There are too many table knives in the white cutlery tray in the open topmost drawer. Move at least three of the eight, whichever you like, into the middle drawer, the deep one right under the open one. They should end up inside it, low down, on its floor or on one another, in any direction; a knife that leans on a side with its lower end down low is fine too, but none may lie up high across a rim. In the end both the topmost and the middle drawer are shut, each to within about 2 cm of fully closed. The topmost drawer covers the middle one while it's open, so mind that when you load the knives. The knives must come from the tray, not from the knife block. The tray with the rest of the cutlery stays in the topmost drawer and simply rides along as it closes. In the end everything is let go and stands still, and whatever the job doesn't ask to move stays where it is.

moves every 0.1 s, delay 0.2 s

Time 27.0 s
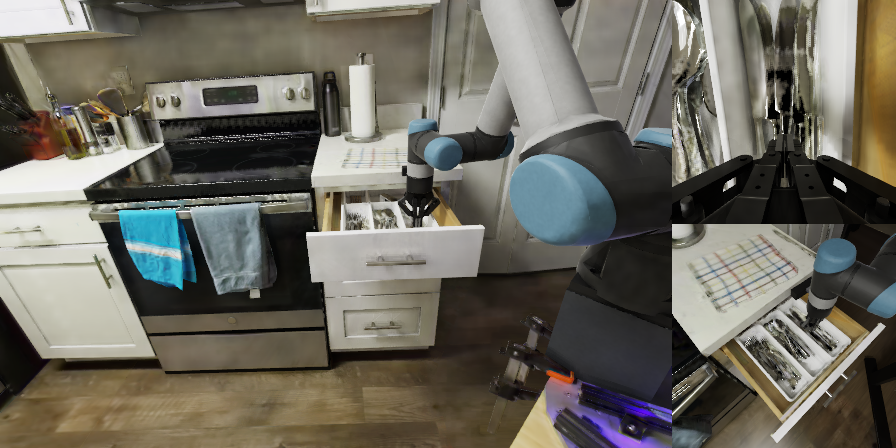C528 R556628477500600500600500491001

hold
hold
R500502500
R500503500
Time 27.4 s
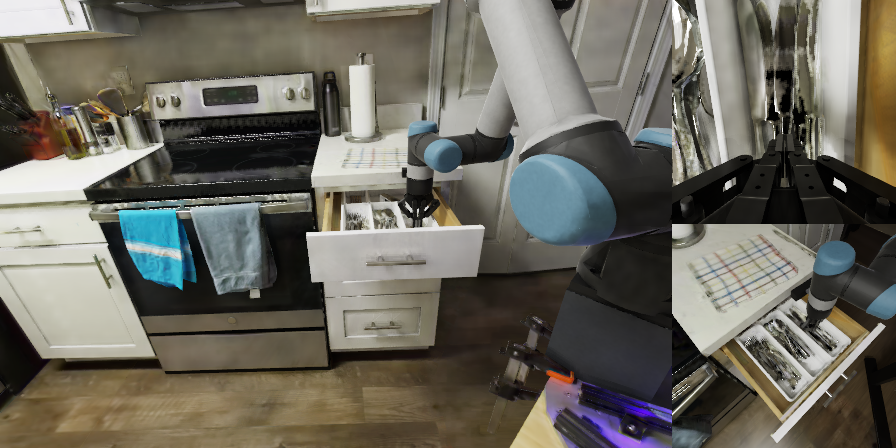C528 R556629477500600500600500491001

R500503500
R500503500
R500503500
R500503500
R500502501
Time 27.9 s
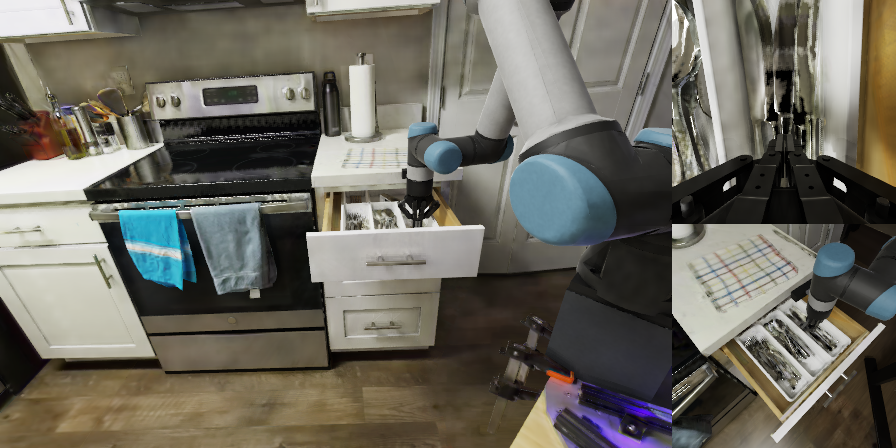C528 R556630477500600500600500491001

R500503501
R500502501
hold
hold
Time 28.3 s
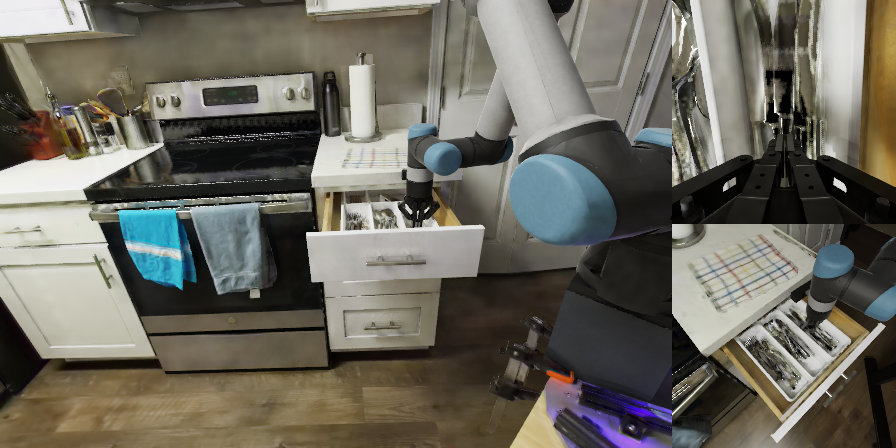C528 R556631477500600500600500491001

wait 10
R500501499
R499501499
R498501499
R498501499
R497501499
R497501499
R496501499
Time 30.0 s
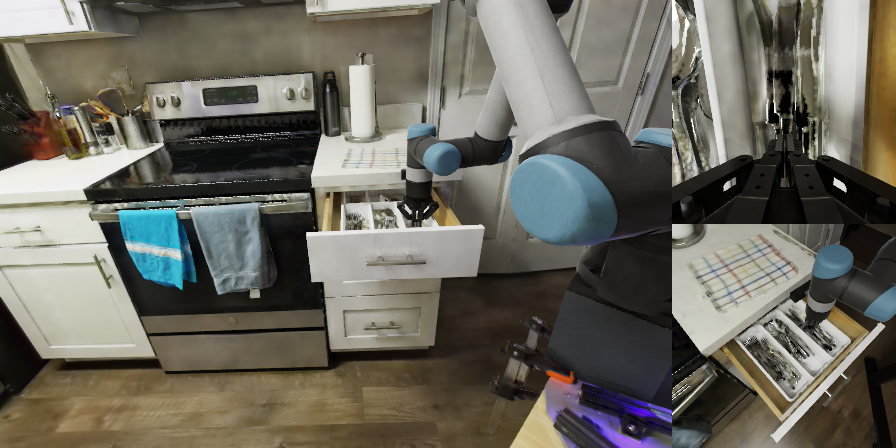C528 R555631477500600501600500491001

R496501498
R497501498
R499500498
R500498499
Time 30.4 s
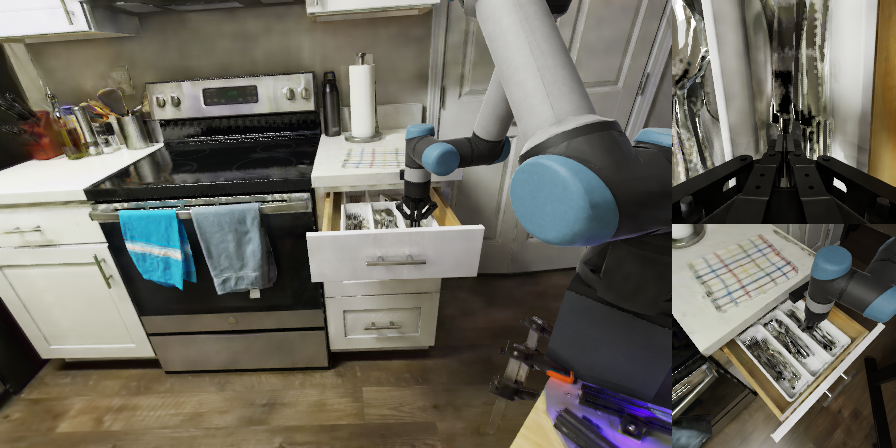C528 R554631477500600501600500491001

R500495499
R501493499500500505516
R502491500501500510516
R502493500501500509516
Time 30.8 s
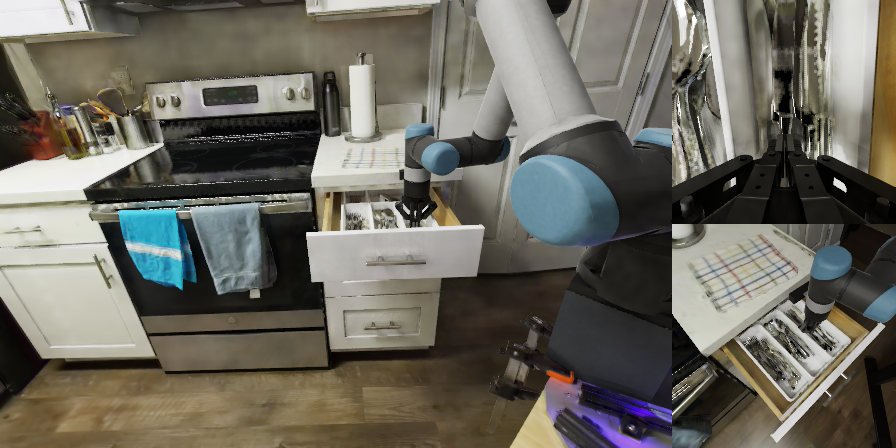C528 R554630477500600500600500491002

R501495501501500504500
R500497501
R501497501
R500497501
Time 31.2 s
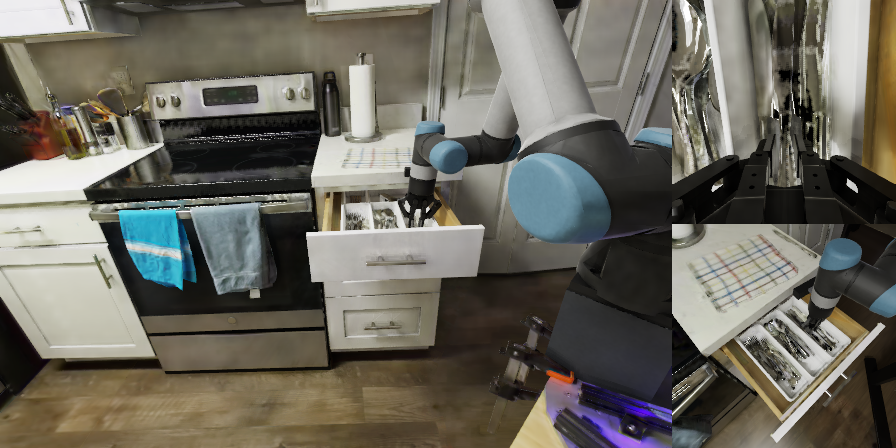C528 R554629477492600500599508491017

R500497501
R500498501
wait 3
R500501500
R500502499
R500503498
R500503498
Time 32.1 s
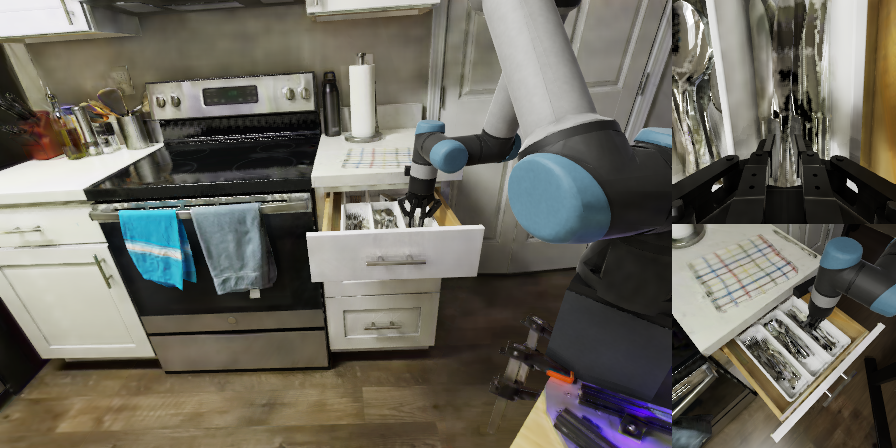C528 R554629477492600501599508491017

R500504498
R499505498
R499506498
R500506499
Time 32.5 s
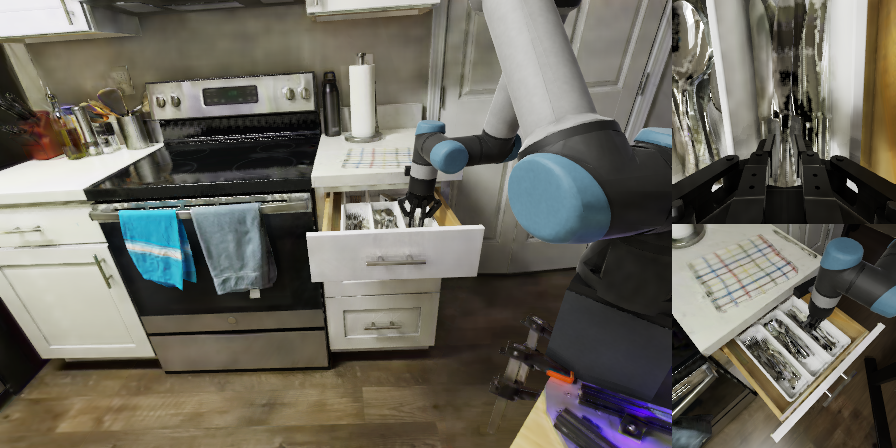C528 R554629477492600501599508491017

R500505499
R500505499
R500505499
R500506499
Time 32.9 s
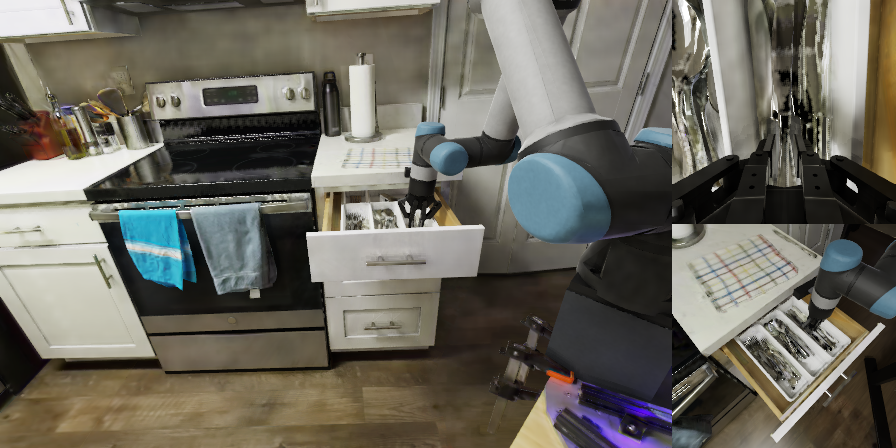C528 R554630477492600501599508491017

R500506499
R500505499
R500504499
R499503500
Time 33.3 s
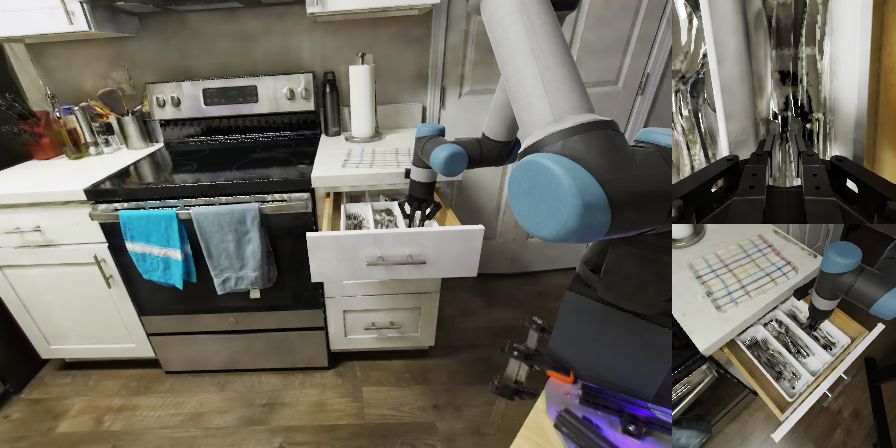C528 R554631476492600501599508491017

R499503499
R500502499
hold
hold
hold
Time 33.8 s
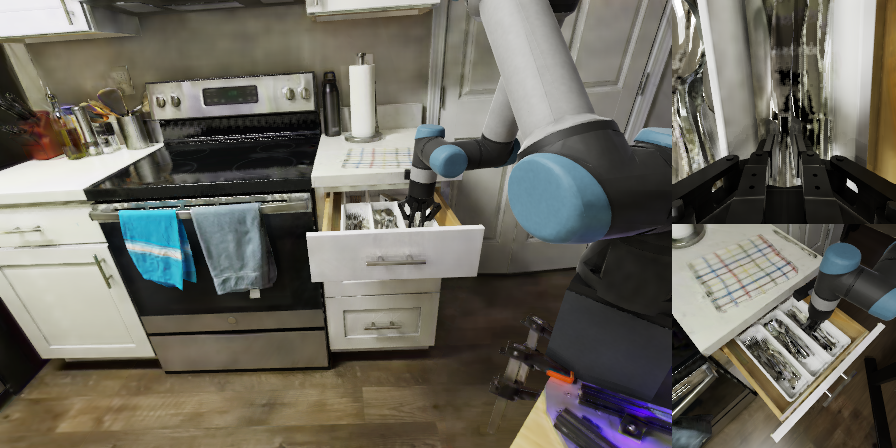C528 R554632476492600501599508491017

R500500500500500501483
R500500500500500501483
R500500500500500501484
R500500500500500500487
R500500500500500500487
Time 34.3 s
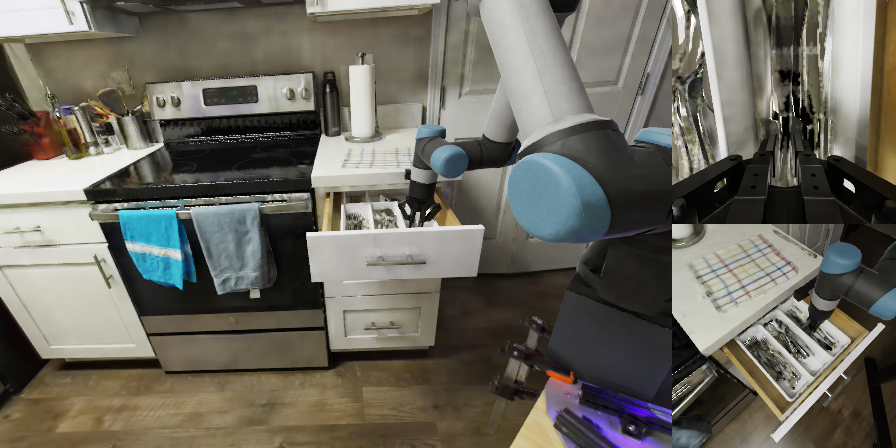C528 R554632476491600501599509491014

R500500500500500500487
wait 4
R500496500
R500492500
R502487500499500496490
R504484501499500491490
R504485501499500490490
R502490502500500495490
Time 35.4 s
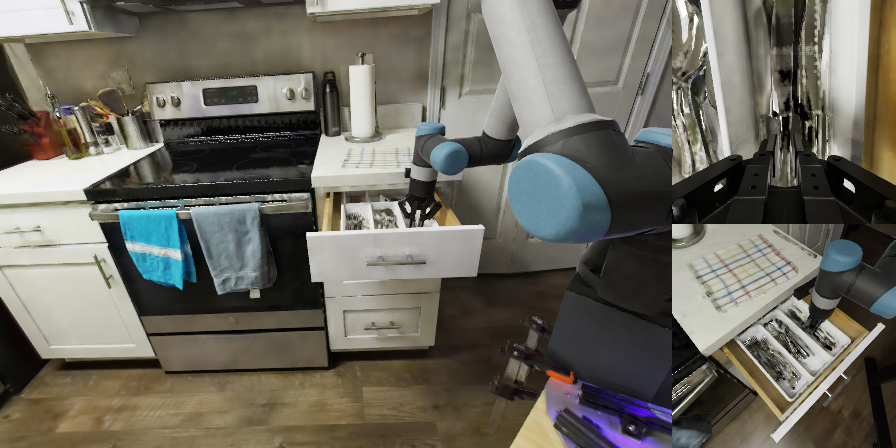C528 R555629476494600500599506491014

R500495502
R499496503
R500496502
R500496502
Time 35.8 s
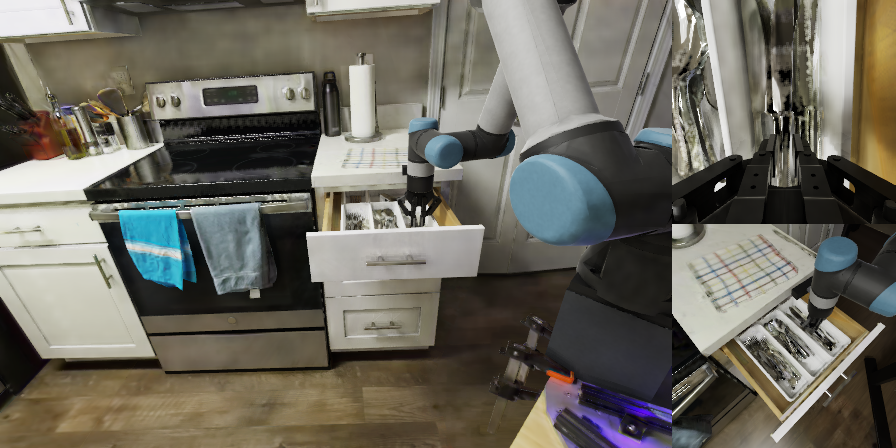C528 R556627476500600499600500491014

R500497502
R500499501
hold
hold
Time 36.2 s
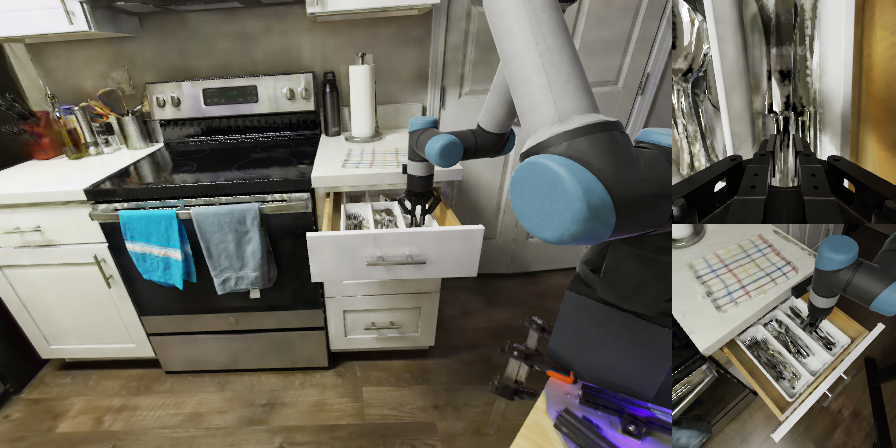C528 R556626476500600499600500491014

hold
R500494499
R500479494498501500490
R501458486495502500490
R502439477492502501490
R503427467491503501490
R504423459491503502490
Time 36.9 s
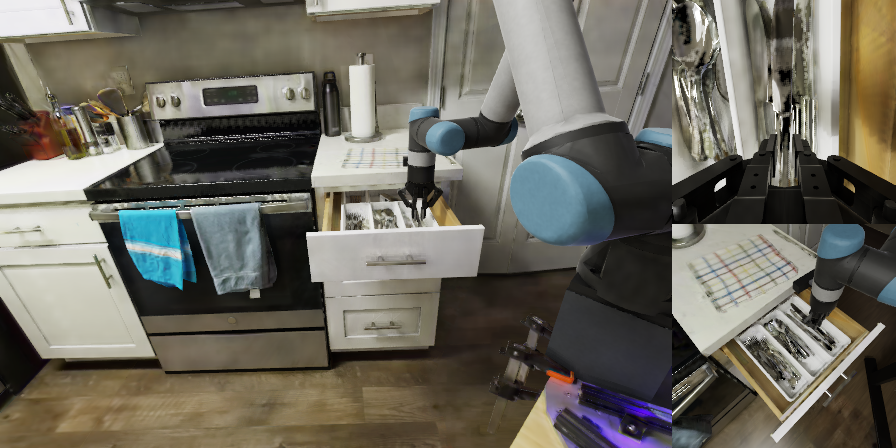C528 R556614472500600494599500489014

R505425453491504501490
R505434453492503502490
R504448458493503501490
R503468471495502501490
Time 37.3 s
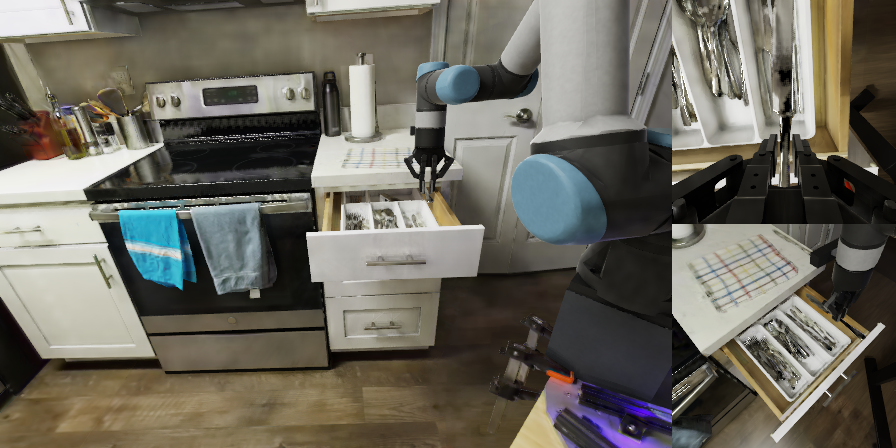C528 R557587457498599483599500486014

R501486486
R500498496
hold
hold
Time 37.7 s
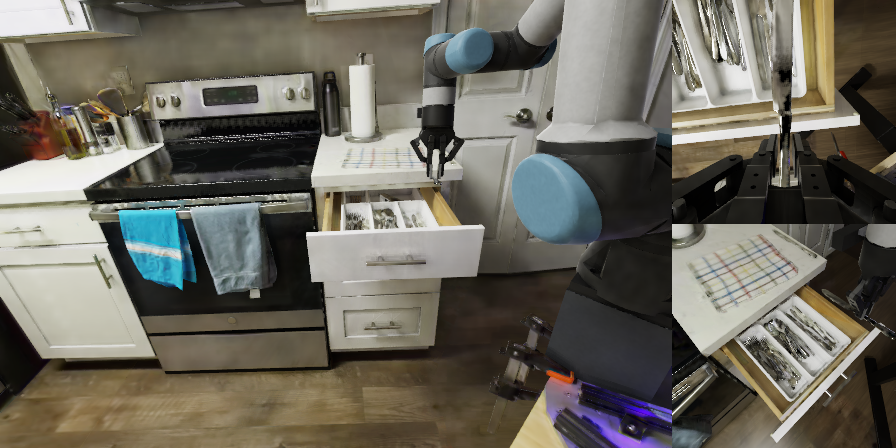C528 R558579450497598480599500484014

hold
R501501507
R504500527502499500490
R510499555504497500490
R517500582506496501490
R524503602506495501490
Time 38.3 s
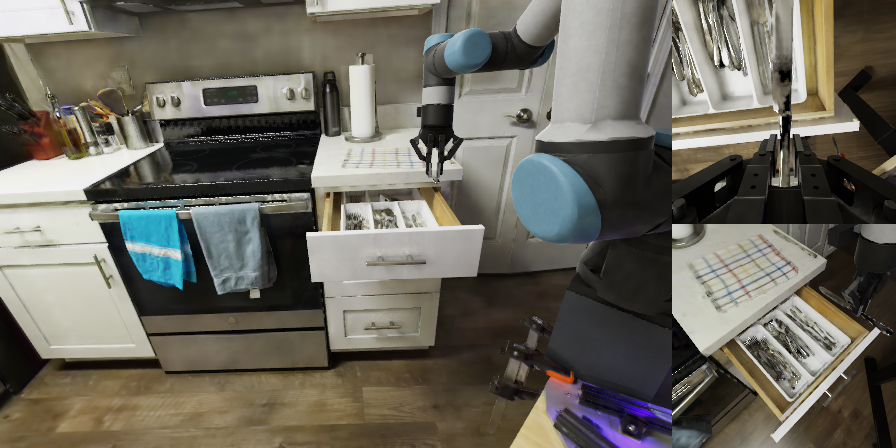C528 R559578455497598481599500485014

R532507613507495500490
R539511616508494499490
R545515611508495498490
R546518601507495498490
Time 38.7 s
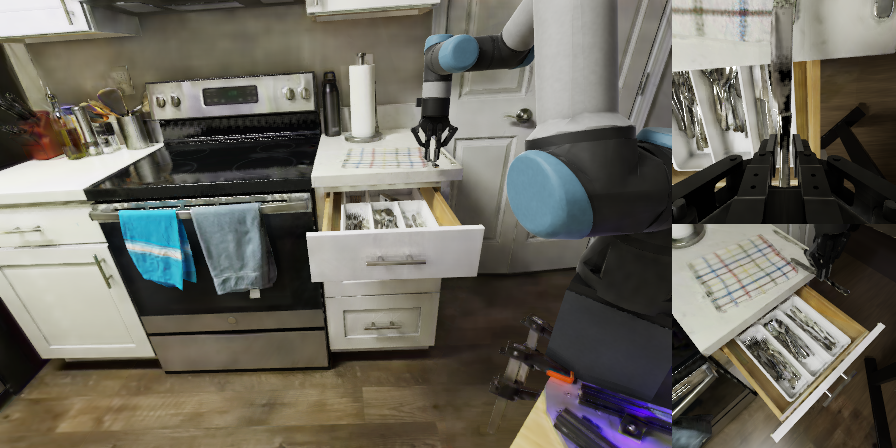C528 R569580496497599490600502492014

R544519585506496498490
R537517564505496499490
R525512539503498499490
R512507517
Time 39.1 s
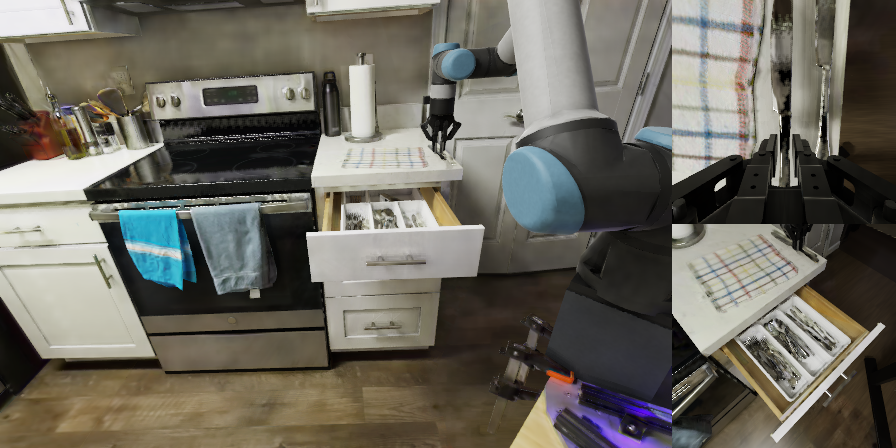C528 R583585526499600498600501497014

R503504505
R501503501
R501502501
R501502500
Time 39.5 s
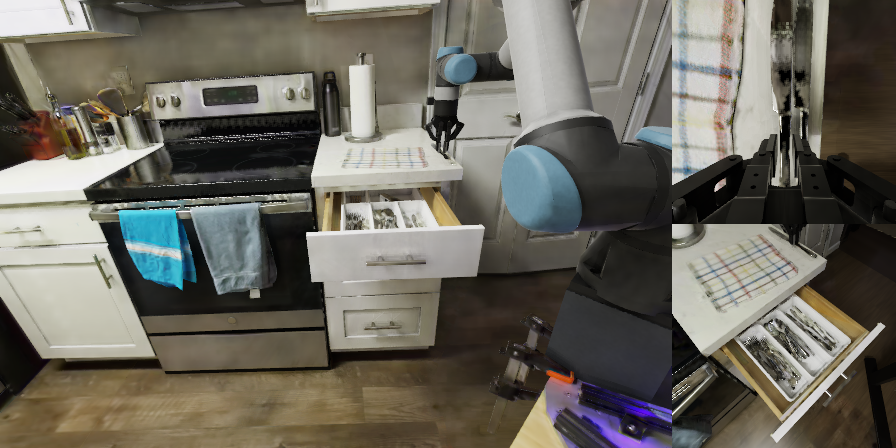C528 R587586533500600500600500498014

R501502500
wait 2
R500504500
R500507500
R500508500
R500507499
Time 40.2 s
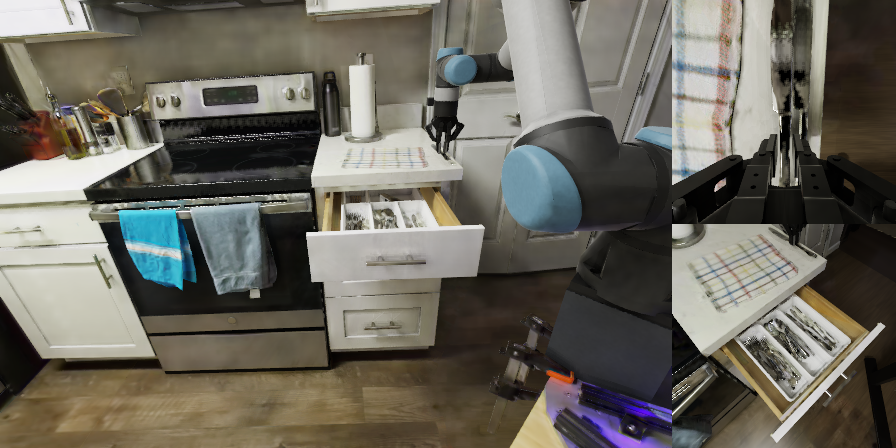C528 R587588533500600500600500498014

R500505499500500500514
R500503499500500500506
R500502499500500500506
hold
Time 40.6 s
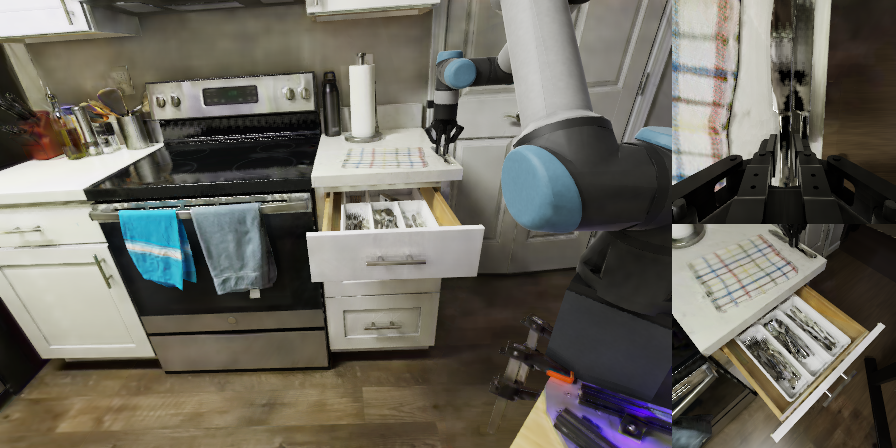C528 R587589533500600500600500498017

hold
hold
hold
hold
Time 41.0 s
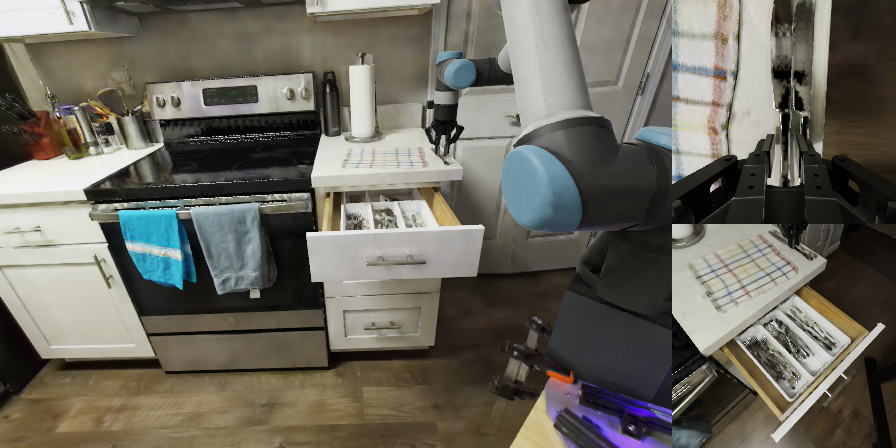C528 R587590533500600500600500498020

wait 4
R500494500
R500488500
R500482500
R500482501
R500486502
R500491502
R500493502
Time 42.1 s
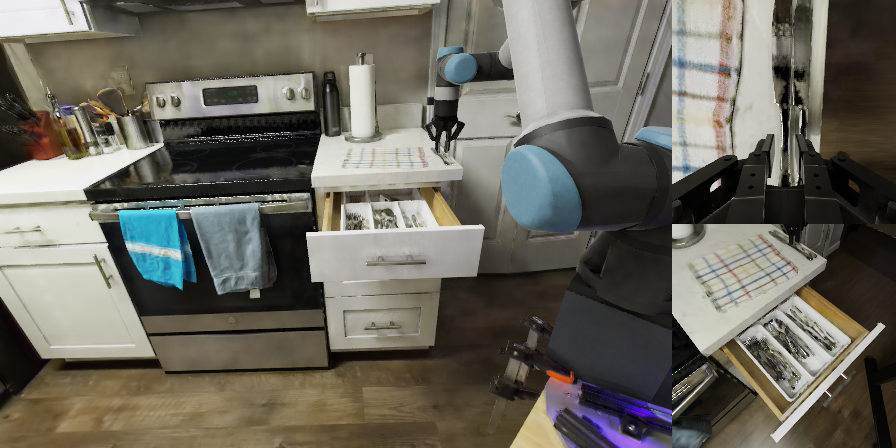C528 R587586532500600499600500498020

R500494502
R500494502
R500494502
R500495501
R500497501
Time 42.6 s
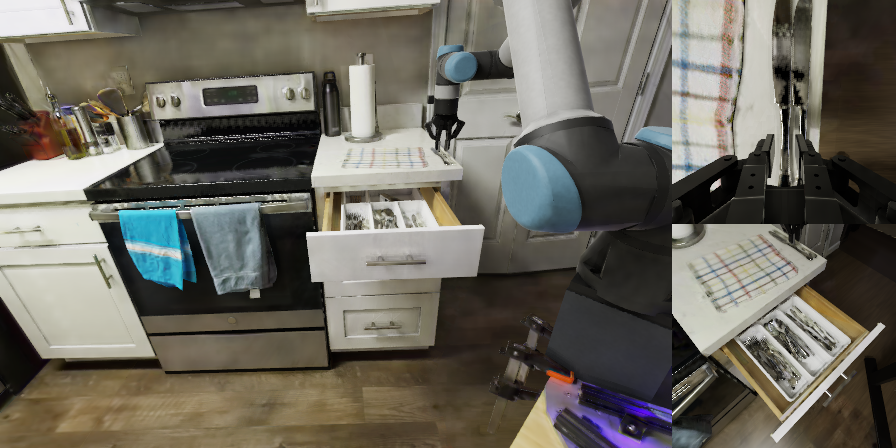C528 R587585533500600499600500498020

hold
hold
hold
hold
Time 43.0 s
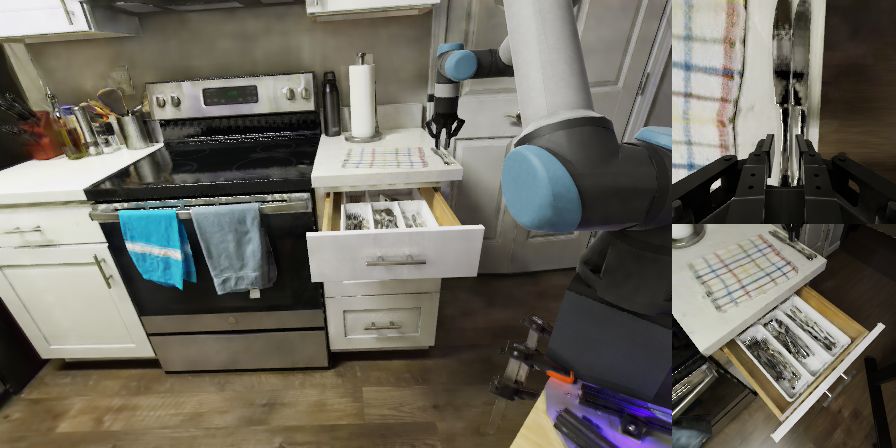C528 R587584533500600500600500498020

R496499494
R484497478
R469494455
R457492432
R452491414
R452493403
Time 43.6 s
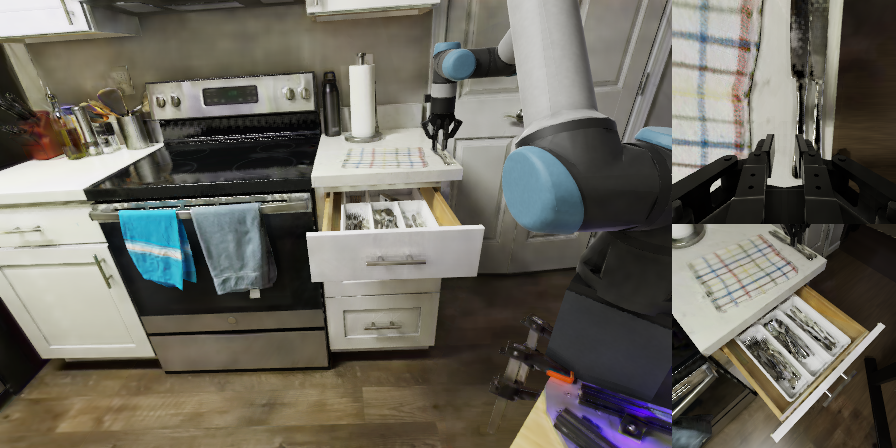C528 R579582520500600500600500498020

R457497400
R466501405
R476502421
R485502448
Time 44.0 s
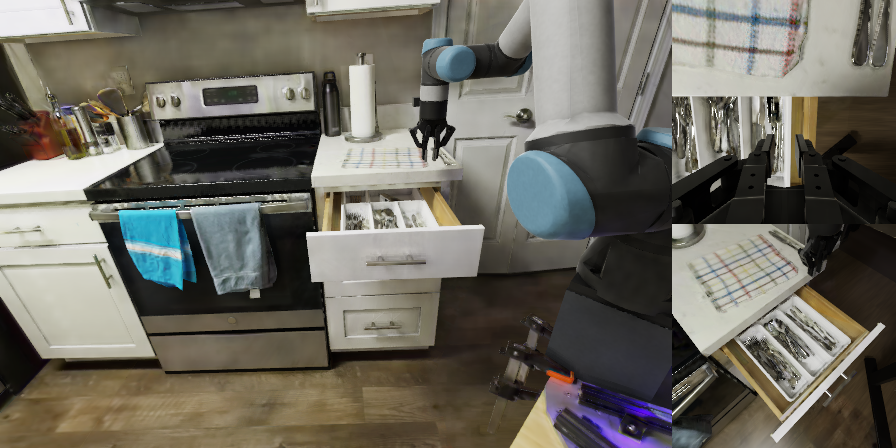C528 R565581489500600500600500498020

R493502476
R498502493
hold
hold
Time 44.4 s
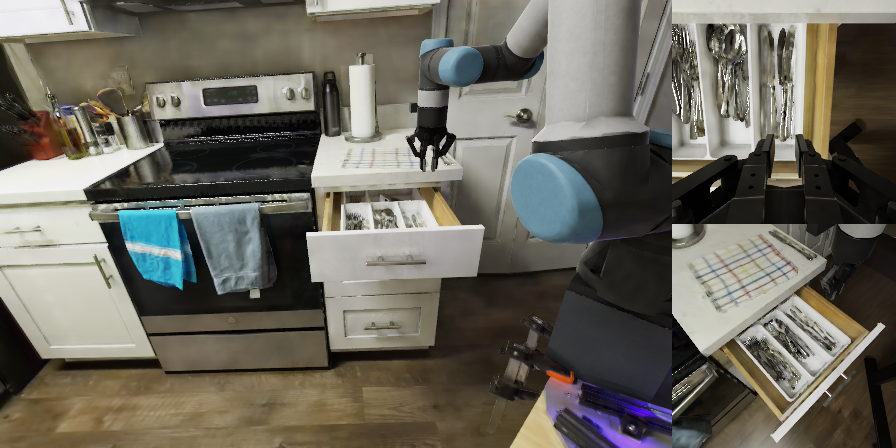C528 R560581472500600500600500498020

hold
R499510502
R498534510
R498567516500501498500
R498593517
R498602511499501497500
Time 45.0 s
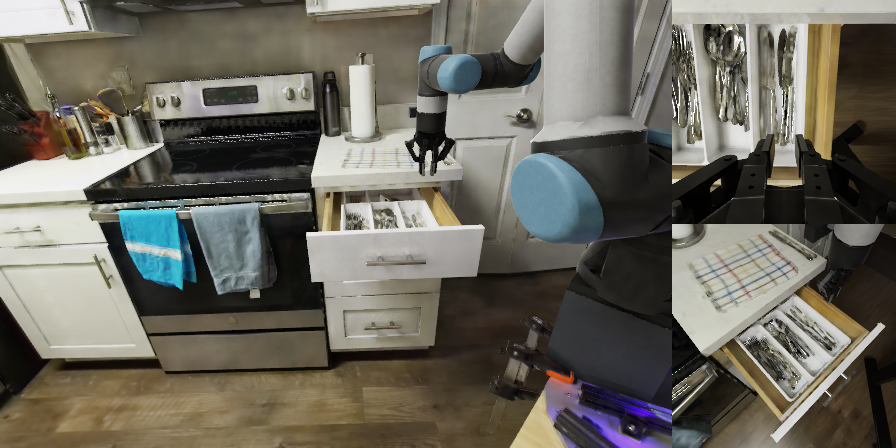C528 R560588474500600500600500498020

R499592504
R500565499
R500532498
R500510499
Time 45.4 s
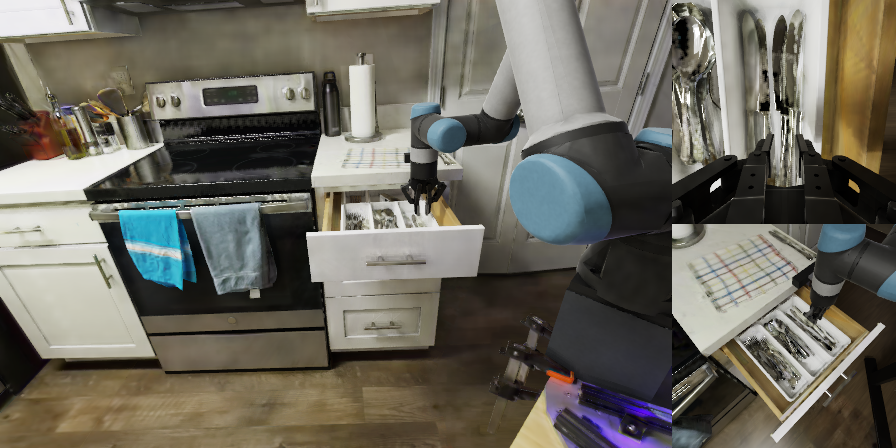C528 R559620477503600500600497497020

hold
hold
hold
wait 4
R501502500500500498481
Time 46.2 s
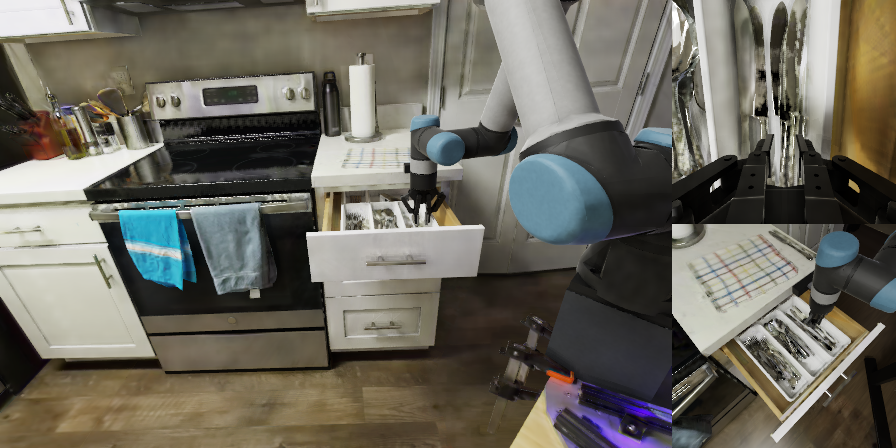C528 R559626477503600499600497497020

R502503500500501497481
R502504500500500497482
R502504500
R502504500500500498500
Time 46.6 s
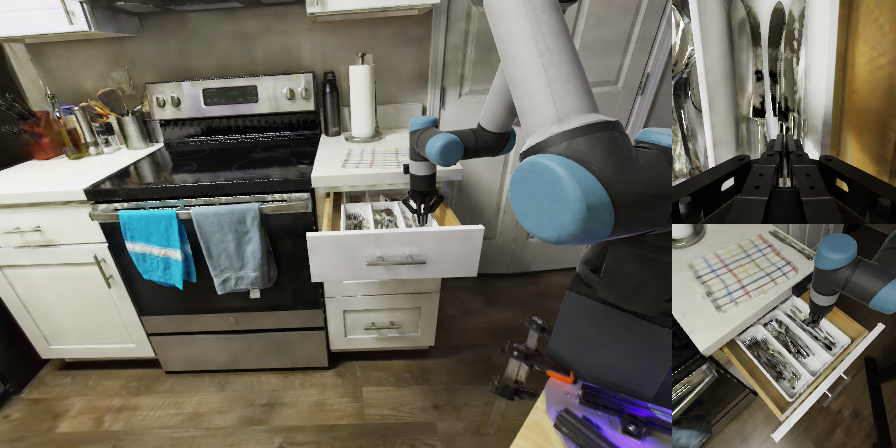C528 R560626477506600500600494496001

R502504500
R502503500500500498500
R502503500
hold
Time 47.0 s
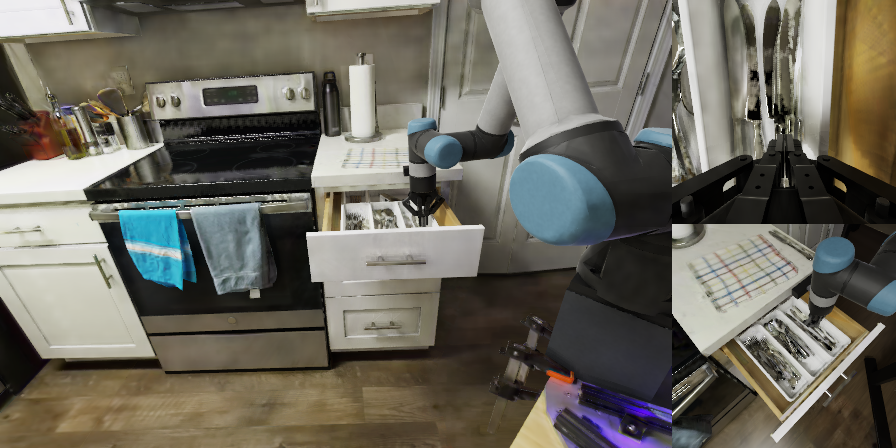C528 R561628477507600499600493496001

R500502500
R500502500
R500503500
R500503500
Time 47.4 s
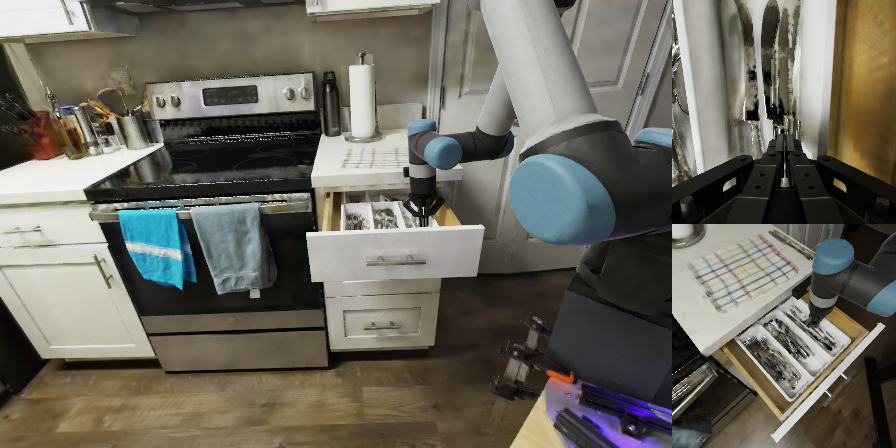C528 R561629477508600499600492497001

R500503500
R500502500
R500502500
R500502501
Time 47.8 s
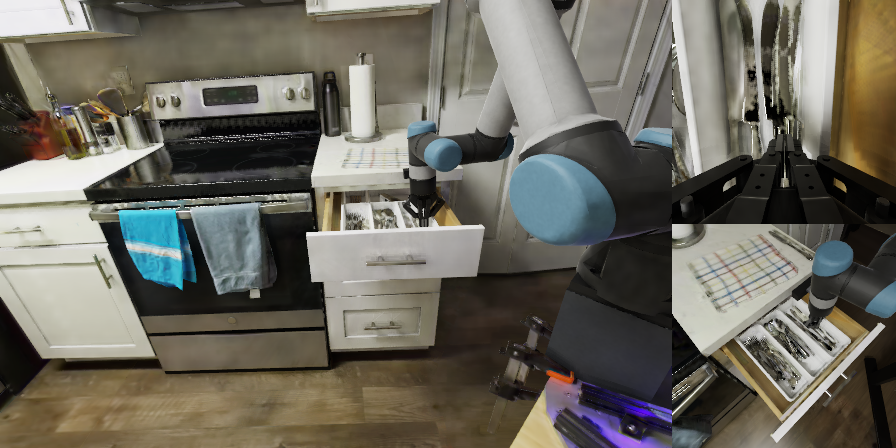C528 R561629477508600499600492497001

R500503501
R500502501
hold
hold
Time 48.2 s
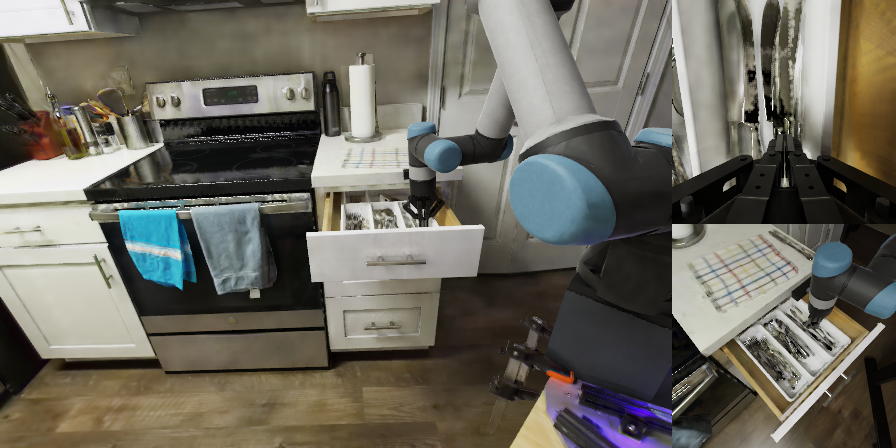C528 R561630477508600499600492497001

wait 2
R500501499
R499501499
R498501499
R498501499
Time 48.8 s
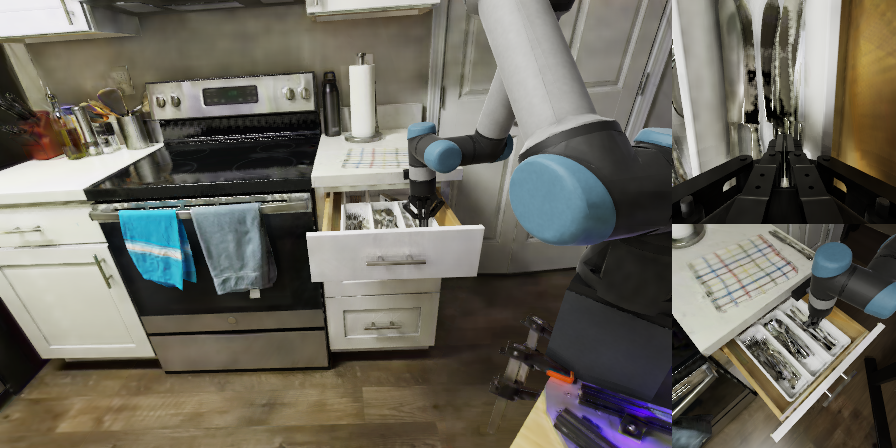C528 R561630477508600500600492497001

R497501499
R496501498
R495501498
R496501498
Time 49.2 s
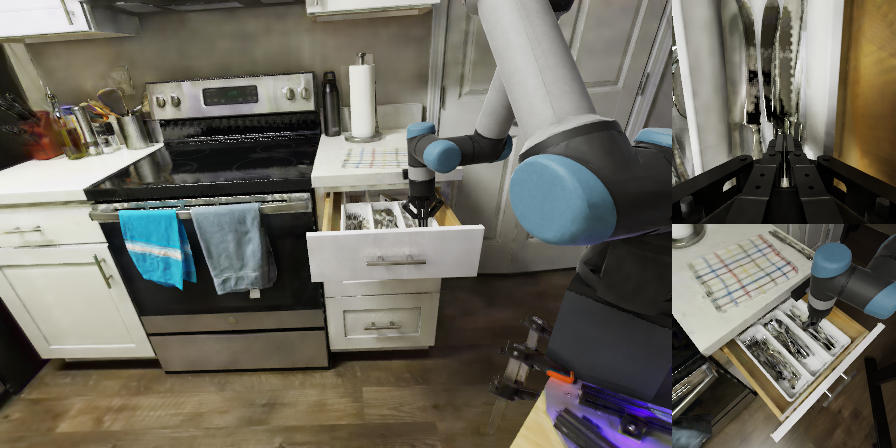C528 R560630478508600500600492497001

R496501499
R496501498
R496501498
R496501498
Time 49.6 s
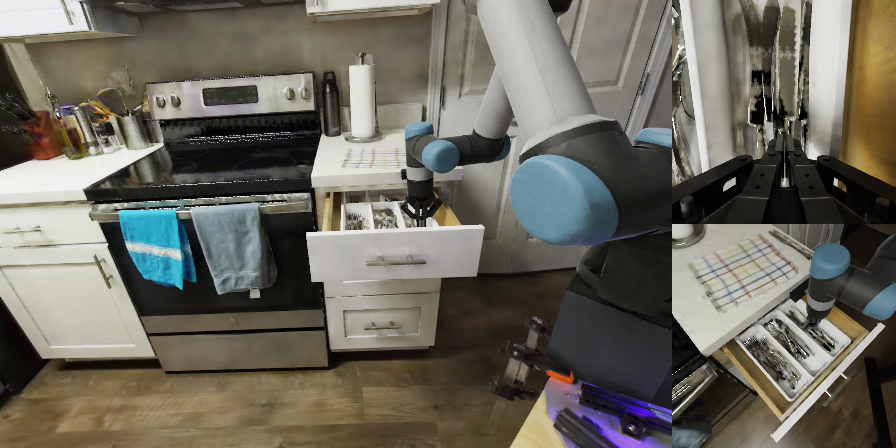C528 R559630478508600500600492497001

R497501498
R498500498
R499498498
R499495498
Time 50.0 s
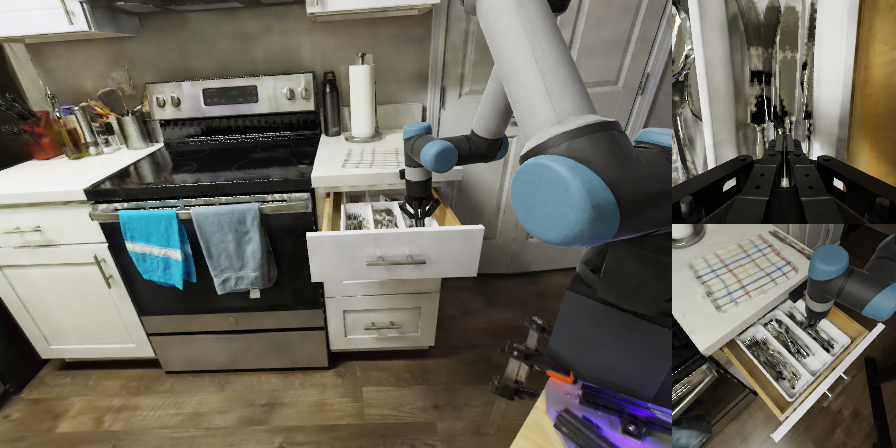C528 R558630478508600500600492497001

R501493499500501499515
R504491499500502499515
R504493499500502499514
R502495499
R500498500
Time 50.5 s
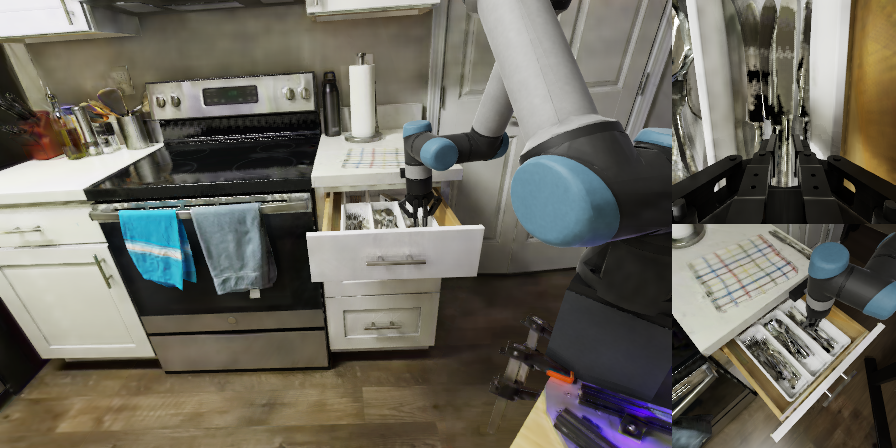C528 R559629477509600499599491495015

R500498500
R500498500
R500498500
hold
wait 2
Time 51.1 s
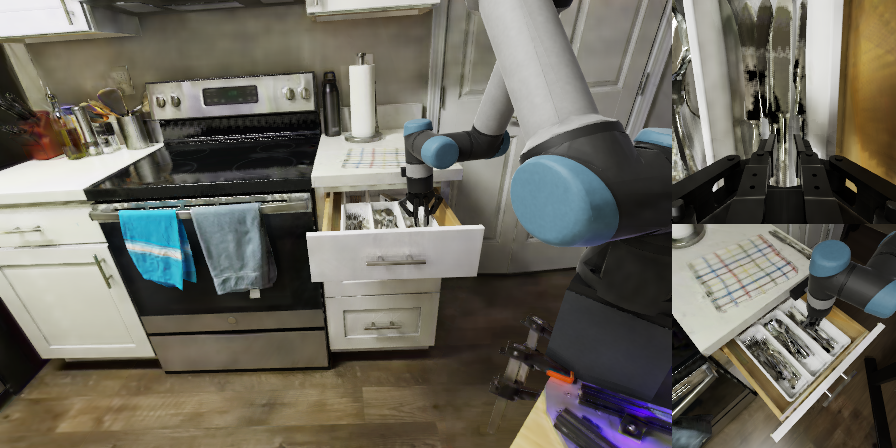C528 R559628477509600499599491495016

hold
R500501501
R500502501
R500503502
R500503501
R500503501
R500504500
R500505500
R500505500
R500504501
R500504501
R500504501
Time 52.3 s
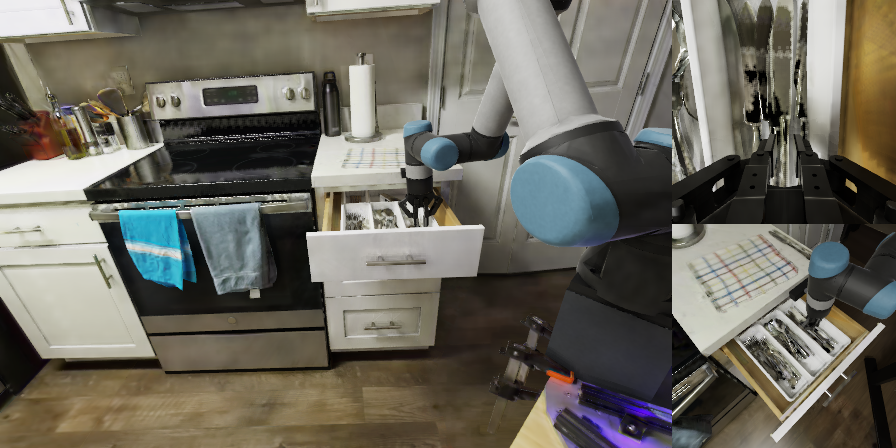C528 R559629478509600499599491495016

R500504500
R500504500
R500503500
R500503500
